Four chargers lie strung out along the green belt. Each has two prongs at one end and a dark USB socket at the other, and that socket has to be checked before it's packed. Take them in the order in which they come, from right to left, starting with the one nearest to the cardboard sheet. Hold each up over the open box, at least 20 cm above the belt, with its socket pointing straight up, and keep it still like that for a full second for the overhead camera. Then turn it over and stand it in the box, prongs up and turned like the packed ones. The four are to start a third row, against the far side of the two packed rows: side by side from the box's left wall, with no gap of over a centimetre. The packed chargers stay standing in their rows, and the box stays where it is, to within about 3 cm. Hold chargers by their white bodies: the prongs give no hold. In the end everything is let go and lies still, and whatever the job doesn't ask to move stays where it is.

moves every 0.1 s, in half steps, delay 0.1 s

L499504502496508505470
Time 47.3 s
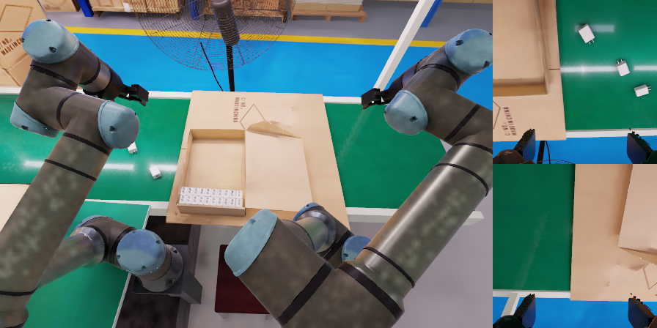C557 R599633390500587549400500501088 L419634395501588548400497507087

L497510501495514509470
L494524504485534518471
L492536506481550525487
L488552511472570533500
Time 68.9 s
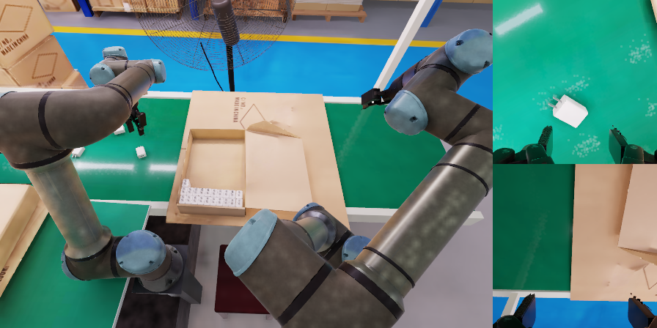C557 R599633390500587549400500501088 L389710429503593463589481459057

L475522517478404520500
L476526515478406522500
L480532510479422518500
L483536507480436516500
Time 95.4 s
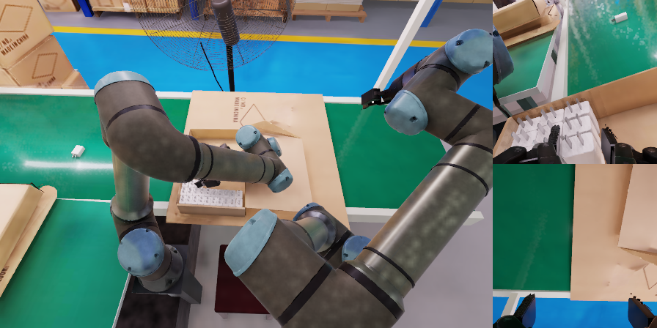C557 R599633390500587549400500501088 L457714373412546485506541591043

L499500496
hold
hold
L501486503
L500474506
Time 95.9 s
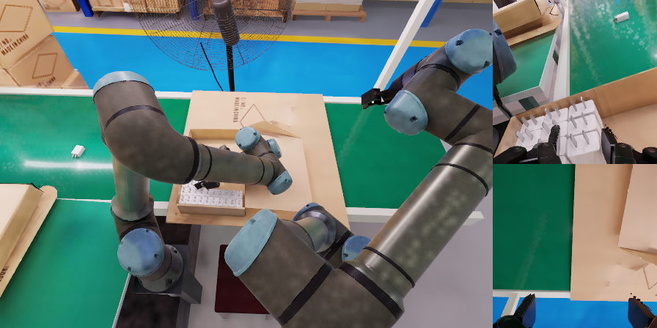C557 R599633390500587549400500501088 L457714372412546485506541591043

L485442512
L471420518
L428408527501488492515
L394414534503476484514
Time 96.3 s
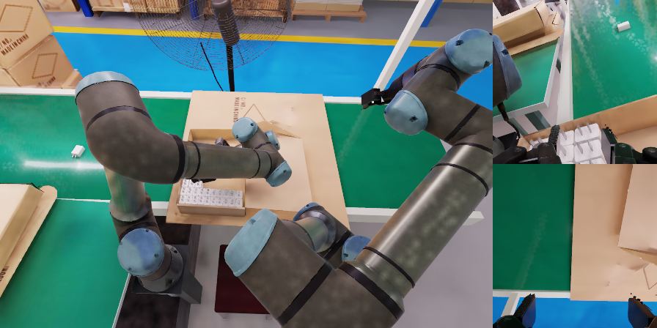C557 R599633390500587549400500501088 L454703374413546485505541591043

L363430538507456473514
L360444540511446466500
L356460540515436461500
L358468541520436460500
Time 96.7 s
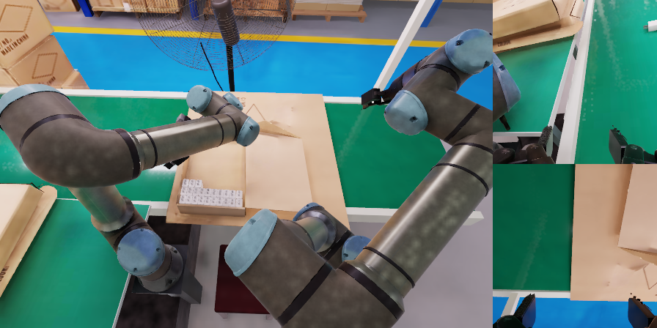C557 R599633390500587549400500501088 L430691381429561465487537592058

L355480544523436463500
L352486545525438464500
L349496547528442467500
L349500547529444470500
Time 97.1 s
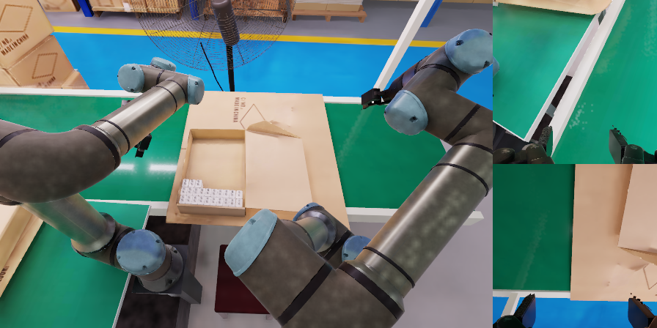C557 R599633390500587549400500501088 L403687389463580454459530586058

L351510549532446475500
L349514549532446475500
L351524549535448478500
L348526550538446481500
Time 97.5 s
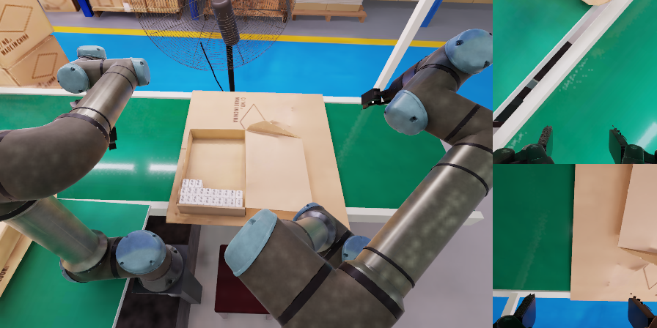C557 R599633390500587549400500501088 L376689398492593463435523573057

L353536550540446486500
L353542550544446487500
L357554549547446492500
L357560549550444496500
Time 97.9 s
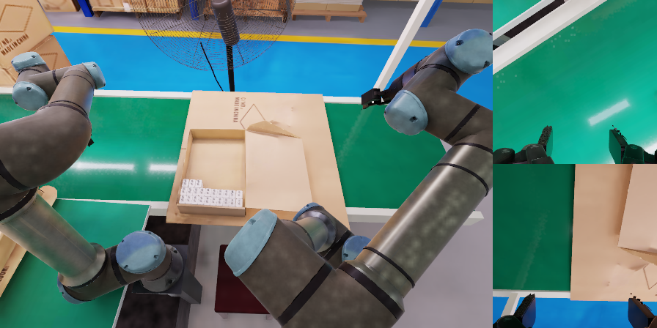C557 R599633390500587549400500501088 L349696408510599490415513552057

L367572546544448502500
L373580544540454505500
L403582537526470504500
L425580528516482503500
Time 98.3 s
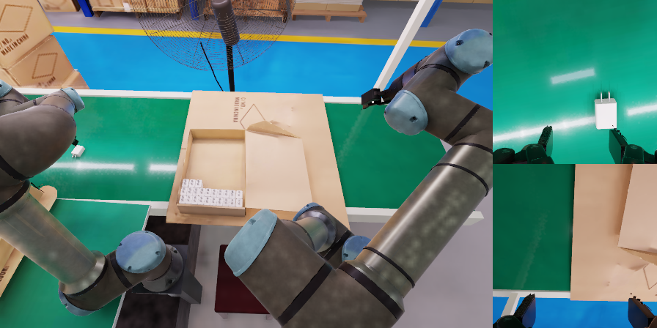C557 R599633390500587549400500501088 L325708416507598521403501525057

L460560518504494501500
L477542511
L494518504
L497510503
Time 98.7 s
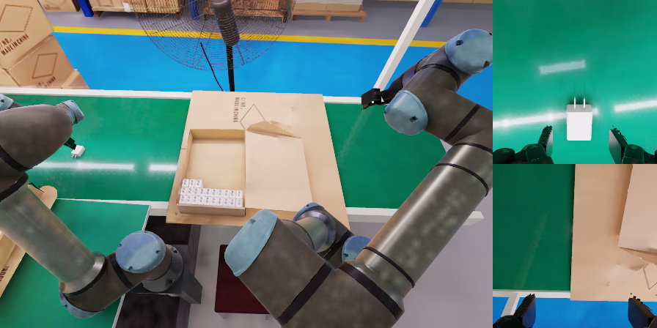C557 R599633390500587549400500501088 L318719420505597525402499520057

hold
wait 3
L501512503
L503524505
L503546509
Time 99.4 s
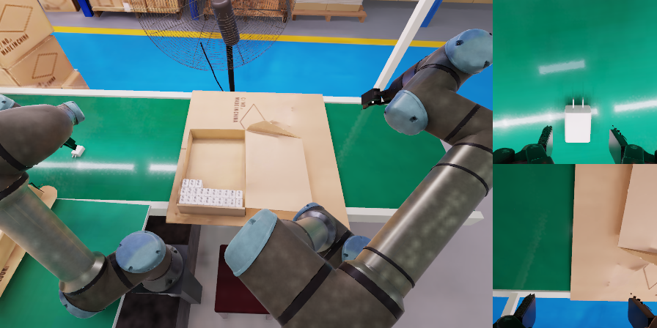C557 R599633390500587549400500501088 L317720420504597525402499520057

L506560515
L506560515
L506550513
L504532508
